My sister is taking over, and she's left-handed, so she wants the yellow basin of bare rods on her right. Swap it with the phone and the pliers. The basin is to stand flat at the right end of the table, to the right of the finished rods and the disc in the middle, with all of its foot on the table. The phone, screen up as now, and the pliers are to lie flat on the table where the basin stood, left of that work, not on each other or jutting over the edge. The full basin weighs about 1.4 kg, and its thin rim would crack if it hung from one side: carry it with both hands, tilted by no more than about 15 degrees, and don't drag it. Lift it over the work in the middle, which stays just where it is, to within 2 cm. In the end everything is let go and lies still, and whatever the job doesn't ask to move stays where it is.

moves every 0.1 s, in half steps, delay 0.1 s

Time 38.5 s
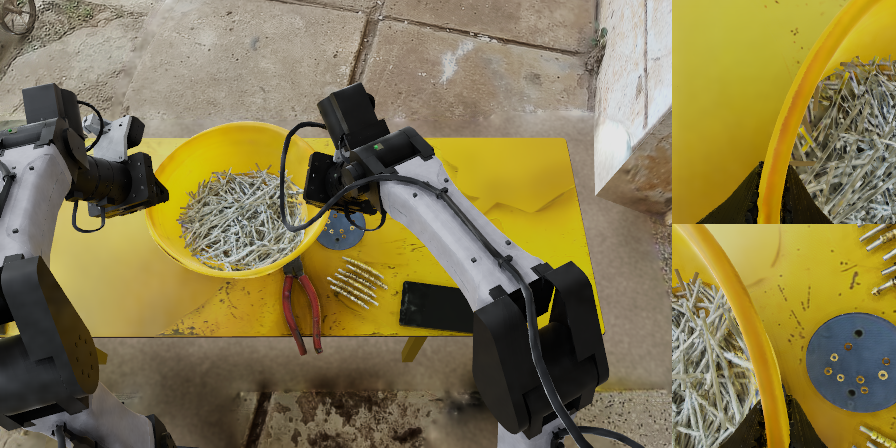C564 R497688352465589529593538495010 L440690351538588529590458507009

R574424527524500502491 L566420528526500504492
R574422529526500502491 L566420528528500505492
R576422529526500502491 L570420528528498503492
R592426528526498502491 L586422526528498503492
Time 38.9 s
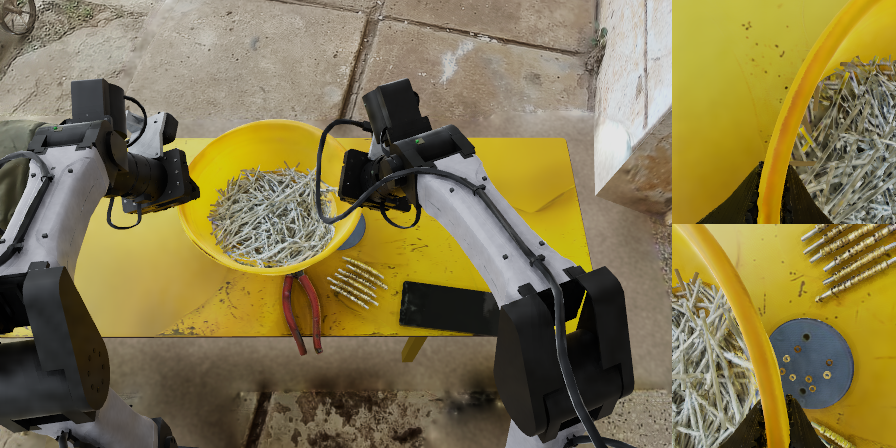C564 R507688353465589529592538495010 L450690353538588528591458507009

R574422527526500502491 L568422526528500503492
R574420527526500500491 L568420526528500503492
R576422527526500502491 L570420526526500502492
R592424527524500502491 L586422526526498502492
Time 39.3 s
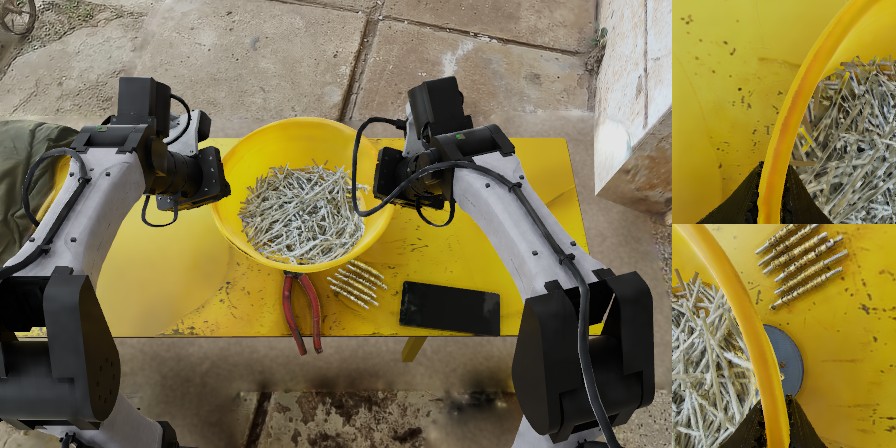C564 R518689355464589530592539495010 L462690354538588529591459507009

R574422523524500500491 L568422524526500502492
R576420525524500500491 L570424526526500500492
R580422525524502500491 L574424529526502500492
R596424527524502500491 L589426532526502500492
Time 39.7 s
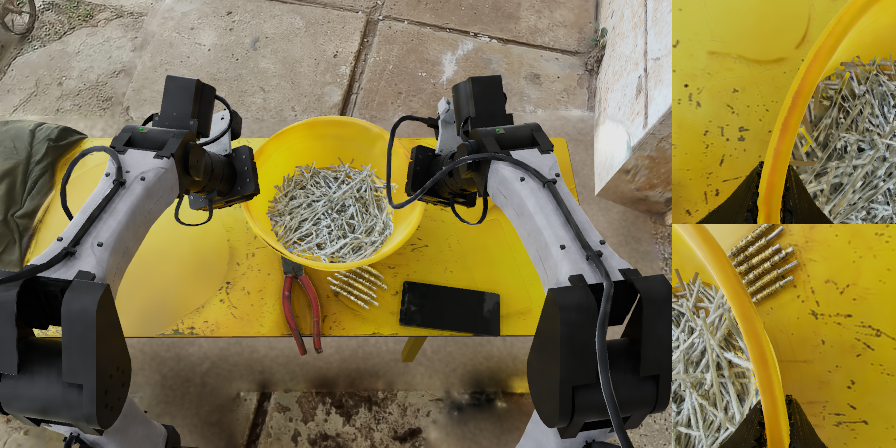C564 R529689355463588529592539496010 L472690354536588529591460508009

R576424527524502500491 L569426534526502500492
R578424529524502498491 L573430539524502500492
R583424532524502498491 L579432539524504500492
R599426533524502498491 L593432541524502500492
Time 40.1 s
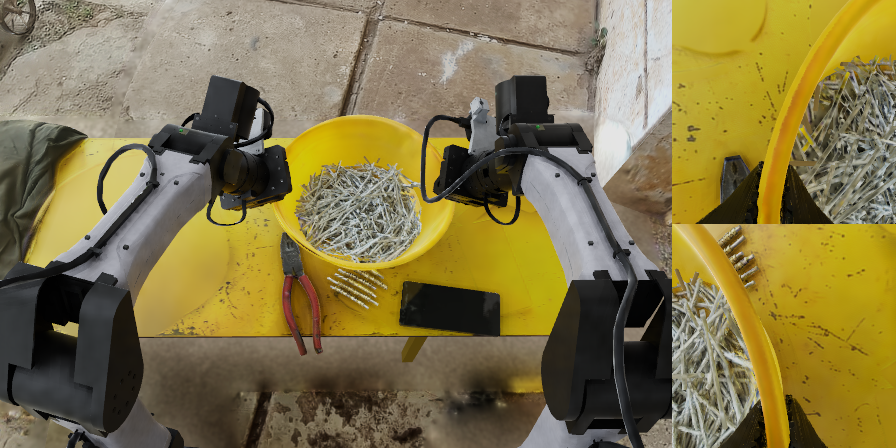C564 R541689356462588530591541496010 L484690355536588530592461507009

R579426533522500496491 L573434539524500500492
R575430535522498498491 L569436538522500500492
R577436537520498498491 L569440536520498502492
R591442538520498500491 L583444538520498504492
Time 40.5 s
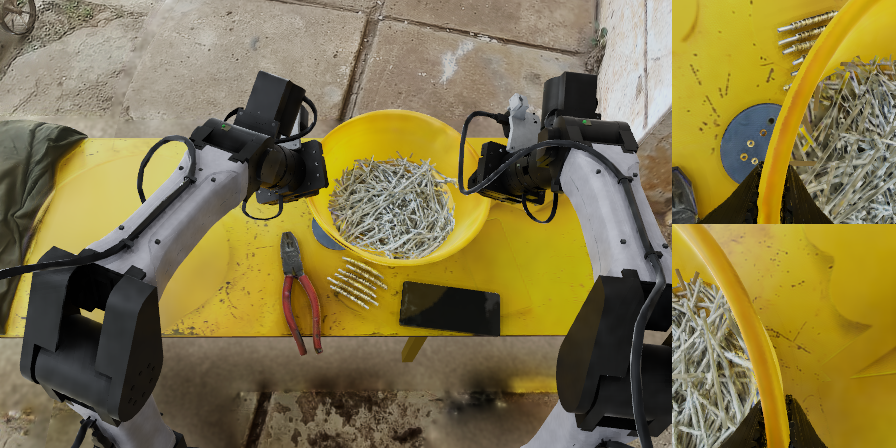C564 R552687357464588532592540495010 L495689356537587531591459505009

R572444531518498500491 L564446530518498502492
R572444529518496500491 L566446526518498502492
R576442529518496500491 L568444526518496504492
R593442535520496500491 L583442532520496504492
